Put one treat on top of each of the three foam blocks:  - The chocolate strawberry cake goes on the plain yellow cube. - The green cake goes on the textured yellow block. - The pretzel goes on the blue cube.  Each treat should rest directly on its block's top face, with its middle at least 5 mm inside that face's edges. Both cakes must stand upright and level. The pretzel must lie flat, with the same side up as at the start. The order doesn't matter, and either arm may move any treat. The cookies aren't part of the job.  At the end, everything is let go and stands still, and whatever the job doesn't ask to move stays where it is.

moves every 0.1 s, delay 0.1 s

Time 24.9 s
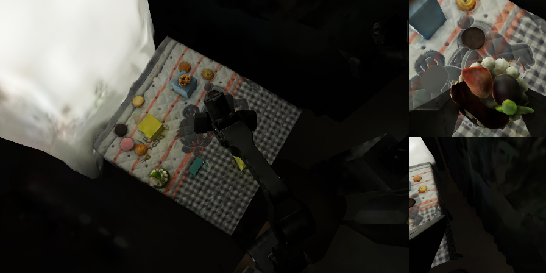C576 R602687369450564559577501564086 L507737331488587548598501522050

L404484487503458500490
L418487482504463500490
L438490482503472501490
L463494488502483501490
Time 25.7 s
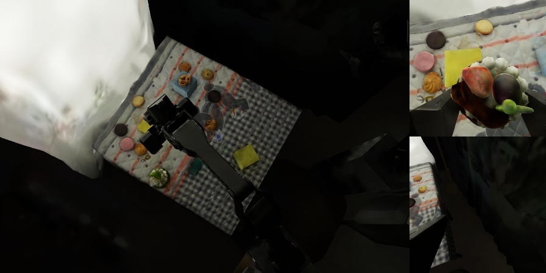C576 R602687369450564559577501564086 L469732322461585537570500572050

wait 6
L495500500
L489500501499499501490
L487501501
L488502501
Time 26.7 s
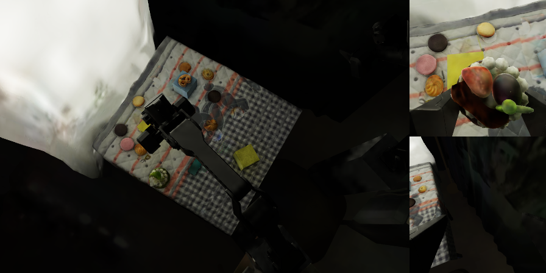C576 R602687369450564559577501564086 L467732323461584537569501572050

L486503500
L487503500
L488503501
L488503501
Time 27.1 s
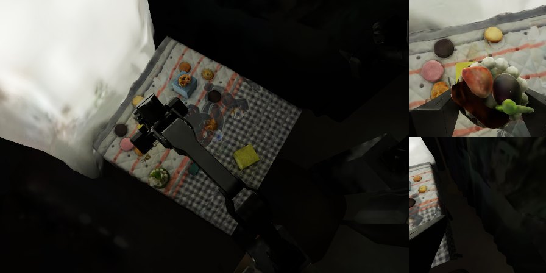C576 R602687369450564559577501564086 L462733323460584536569502572050

L489506501
L489508500
L494508500
L498506500
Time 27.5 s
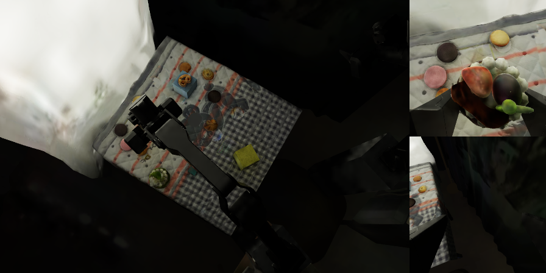C576 R602687369450564559577501564086 L457736322461585536569501572050

L500503501500500500537
L501502501500500500537
L501500501500501500534
L501501500500500500512
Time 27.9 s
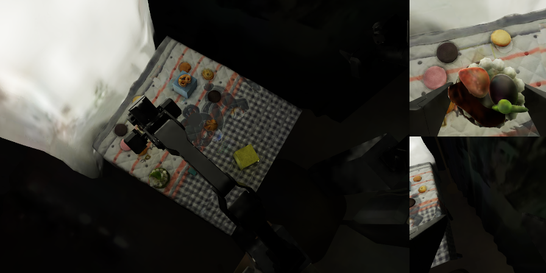C576 R602687369450564559577501564086 L457736323460584536569501572089

L500500500
hold
hold
hold
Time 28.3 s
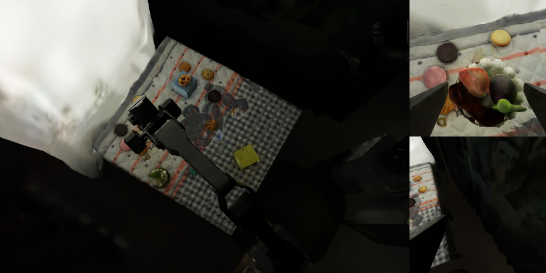C576 R602687369450564559577501564086 L457736323460584536569502572085

hold
L507493492
L515485486
L517477476
L514472469
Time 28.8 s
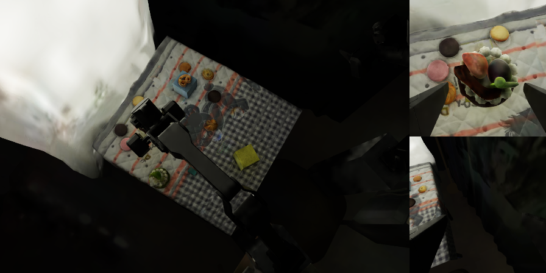C576 R602687369450564559577501564086 L462731318461585536569502572085

L507474470
L502479473
L500488485
L500496495
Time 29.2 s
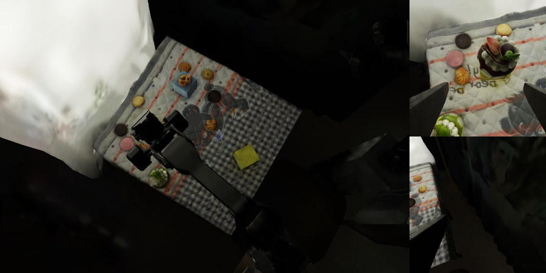C576 R602687369450564559577501564086 L463722307460584536569501573085

hold
hold
hold
hold
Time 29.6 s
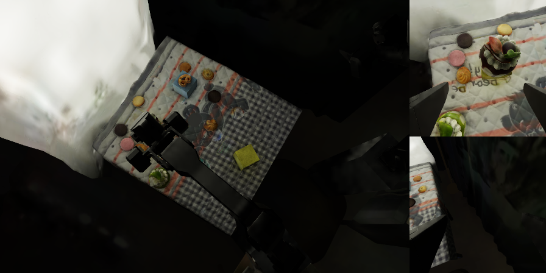C576 R602687369450564559577501564086 L463722308460584536569501572085

L500507492498499497500
L500523471492494491500
L502539447486489483500
L508544434483487479500
L511538437485487479500
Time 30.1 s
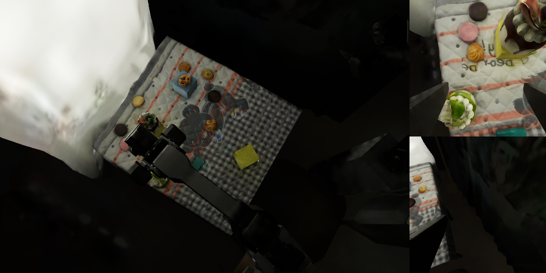C576 R602687369450564559577501564086 L465734290475595518560500580085

L511524458490491486500
L506510482496496494500
L502502496
hold
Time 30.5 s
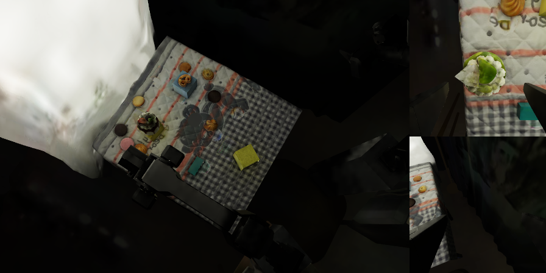C576 R602687369450564559577501564086 L468740279486599509553500585085

hold
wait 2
L499503500500494501500
L498506501501488502500
L499507501502484502500
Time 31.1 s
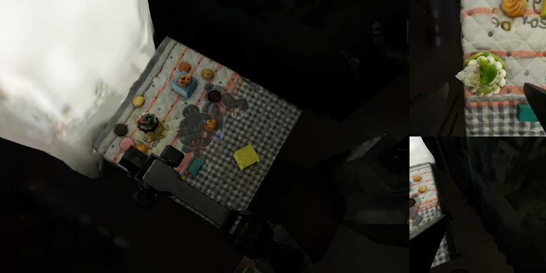C576 R602687369450564559577501564086 L468741279484598508547501588085

L499506501502484502500
L499506500501485502500
L499507500501485502500
L499507500501485503500
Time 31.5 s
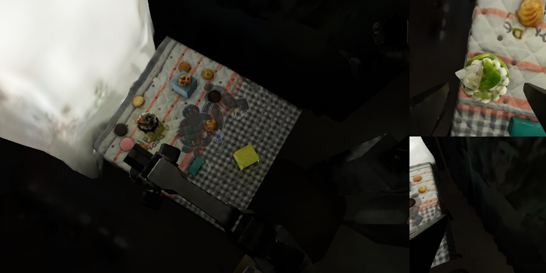C576 R602687369450564559577501564086 L468743279480598505527501596085

L499507501501484503500
L499510500501489501500
L498512501501495501500
L499513500
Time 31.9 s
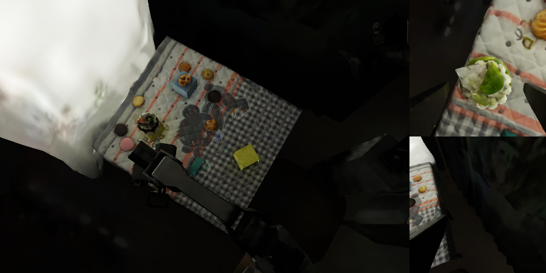C576 R602687369450564559577501564086 L467747279476597502511501599085

L499512501
L499512501
L498512502
L500509500
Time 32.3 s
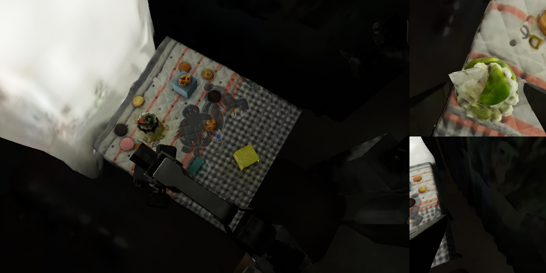C576 R602687369450564559577501564086 L467752280476597502511501599085

L500506500
L499505500
L499503501500499500460
L500501500500499500460
